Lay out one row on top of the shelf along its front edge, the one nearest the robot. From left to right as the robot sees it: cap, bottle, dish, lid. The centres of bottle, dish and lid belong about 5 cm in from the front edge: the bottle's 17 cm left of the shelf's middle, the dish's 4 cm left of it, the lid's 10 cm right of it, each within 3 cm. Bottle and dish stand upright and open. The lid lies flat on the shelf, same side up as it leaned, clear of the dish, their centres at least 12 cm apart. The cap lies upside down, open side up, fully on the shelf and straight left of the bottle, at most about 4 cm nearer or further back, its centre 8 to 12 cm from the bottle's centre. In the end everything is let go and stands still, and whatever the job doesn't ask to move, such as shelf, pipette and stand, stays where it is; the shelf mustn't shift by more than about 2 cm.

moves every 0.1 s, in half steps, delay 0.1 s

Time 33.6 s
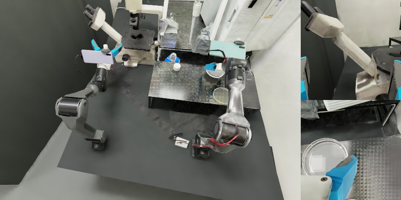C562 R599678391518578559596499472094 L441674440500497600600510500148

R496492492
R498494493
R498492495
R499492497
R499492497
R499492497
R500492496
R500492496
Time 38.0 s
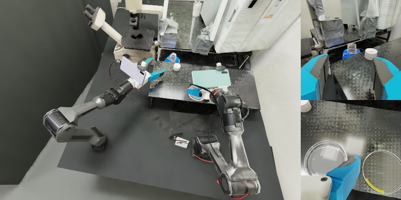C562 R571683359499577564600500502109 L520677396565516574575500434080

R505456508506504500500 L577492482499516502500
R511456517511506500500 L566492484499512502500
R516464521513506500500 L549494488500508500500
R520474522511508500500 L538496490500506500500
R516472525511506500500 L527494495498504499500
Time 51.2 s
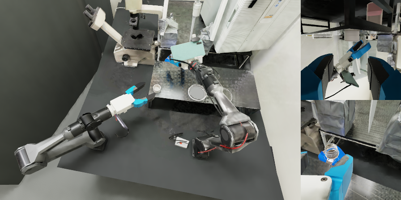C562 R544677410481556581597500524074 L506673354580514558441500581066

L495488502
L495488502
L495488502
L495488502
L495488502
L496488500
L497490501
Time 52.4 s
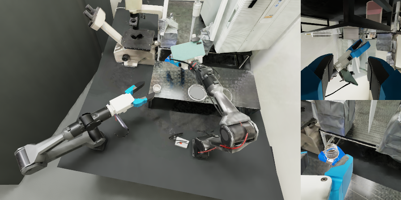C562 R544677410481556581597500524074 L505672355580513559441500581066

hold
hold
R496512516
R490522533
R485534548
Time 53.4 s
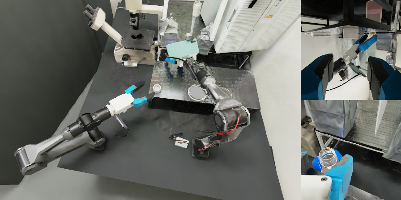C562 R541685422481556580597499524074 L505672355580513559441500580066

R496508516500500500460
R499504508500500500460
R501502503500500500460
R502502501500500500460
R500502500500500500463
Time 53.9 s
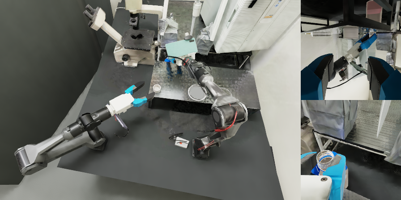C562 R540686424481556580597499524037 L505672355580513559441500580066

R500502500499500502463
R502502501499500502463
R499478508508500503490
R494452517515500506490
R494432521519500507490
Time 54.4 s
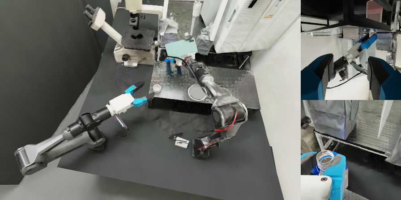C562 R540686424480556580597499525037 L505672355580513559441500580066

R493414525525500507490
R496406539525502507490
R500398551525504507490
R503376556525504507490
R507358556523506506490
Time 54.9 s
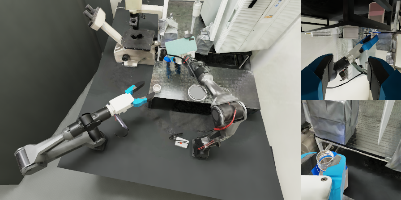C562 R539681428479552583597500525037 L505672355580513559441500580066

R510350538519504505490
R510354519514504503490
R511350517518502502490
R509346516520502503490
R508370518522502504490
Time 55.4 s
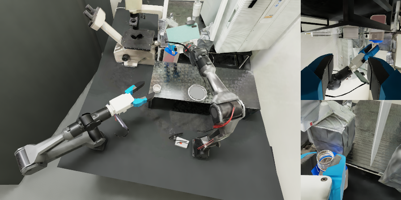C562 R539666430480555581597500524037 L505672355580513559441500580066

R509392521524502505490
R509410522524502505490
R509414522524502505490
R509414522524502505490
R509416522524502505490
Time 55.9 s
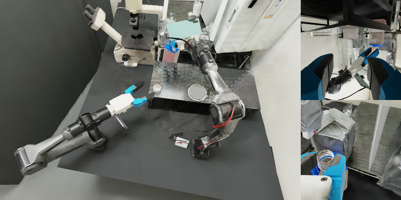C562 R539663430480554581597501524037 L505672355580513559441500580066

R509416522524502505490
R509416522524502505490
R509416522524504505490
R509416522524504505490
R509416522524502505490
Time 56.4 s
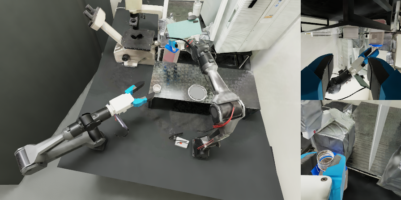C562 R539663430480554581597501523037 L505672355580513559441500580066

R509416522525502503490
R509414522525502503490
R500500500500500500490
hold
R501490503
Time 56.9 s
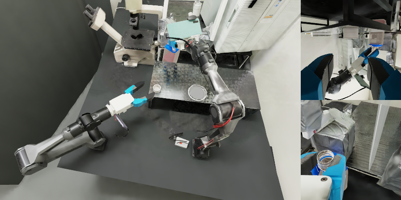C562 R539665430480556581597501523037 L505672355580513559441500580066

R501480503
R500468504508500501490
R502462507510500502490
R502460507510500502490
R502434507510500502490
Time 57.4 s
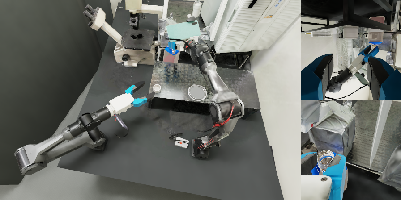C562 R539667430480558579597500524037 L505672355580513559441500580066

R504408508512502502490
R507370509512502502490
R509342510516504504490
R513332505516504502490
R517334500514504503490
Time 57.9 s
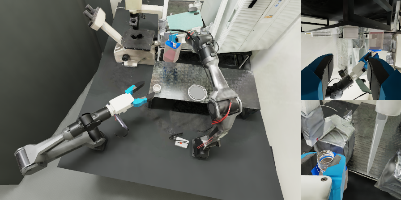C562 R538651430480557580597500524037 L505672355580513559441500580066

R517374472512502502490
R515416442510500502490
R511446425510498502490
R505460412508496501490
R502460409510496502490
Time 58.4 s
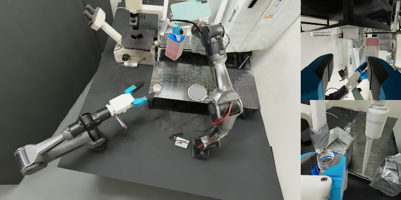C562 R541640421481557580597500524036 L505672355580513559441500580066

R497458409512494502490
R498456437513496505490
R501454441514496503490
R499456434516496504490
R497460420516494504490
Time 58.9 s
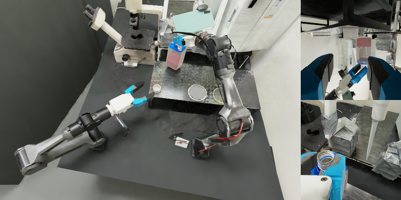C562 R540641405477558578596500528036 L505672355580513559441500580066

R497456444515496506490
R501456445515496506490
R500458436513494505490
R498464418511492504490
R497464439511494504490
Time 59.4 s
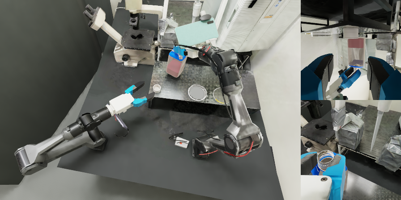C562 R540640390474556579595499532036 L505672355580513559441500580066

R496468437511492504490
R496472430511492504490
R497476416509490503490
R499474438509492505490
R503478439509492503490
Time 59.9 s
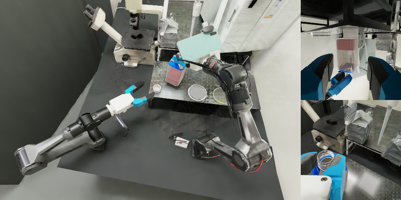C562 R538640375468555577592500539036 L505672355580513559441500580066

R501482434509490503490
R498484429509490503490
R497500444509492505490
R499516463509494505490
R501520485509498505490
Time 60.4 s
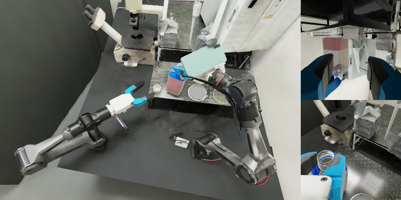C562 R538644363463556574589499545036 L505672355580513559441500580066

R498510499511500506490
R499508502505502504490
R503522499498502499490
R506532496492502497490
R508532496492504499490
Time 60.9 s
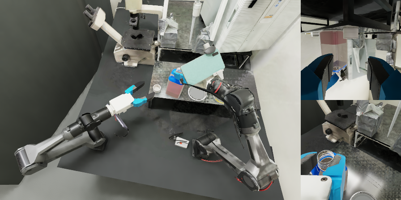C562 R538647362461553575588498547036 L505672355580513559441500580066

R510540495488504498490
R509546493487504495490
R510552491485504494490
R510556489483504494490
R515558488483504494490
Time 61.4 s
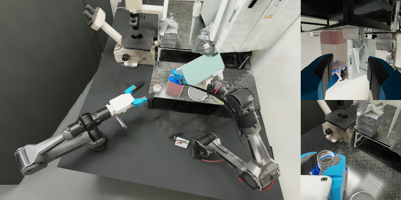C562 R538647362461553575588498547036 L505672355580513559441500580066

R516562487481504493490
R515566482479504492490
R515566482479504492490
R515564482481504493490
R515564482481504493490
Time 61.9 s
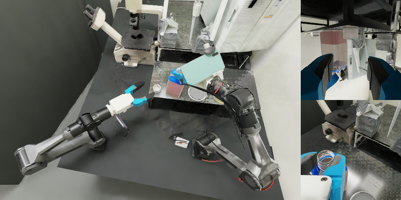C562 R538647362461553576589498546036 L505672355580513559441500580066

R515564482481504493490
R517564483481504493490
R516564485481504493490
R514564484479504492490
R515564482479504492490
R515564482481502493490
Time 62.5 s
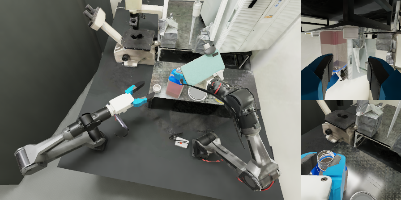C562 R538647362461553576589498546036 L505672355580513559441500580066

R515564482481504493490
R513564481480502491490
R513564483479504492490
R516564485479504492490
R500500500500500500490
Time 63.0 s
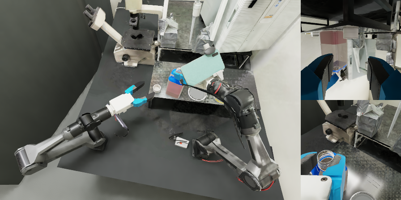C562 R538647362461553576588498547036 L505672355580513559441500580066

hold
R501508498
R503508499
R503508499497502501537
R503508499498502499537
R503508499498502499530
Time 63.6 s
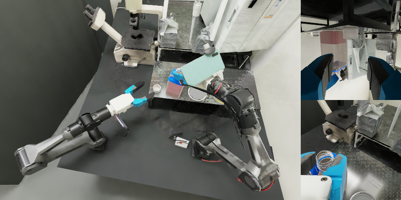C562 R538647362461553575588498547062 L505672355580513559441500580066

R502508501497502501511
R508508503
R506508502
R504508501
R502510501
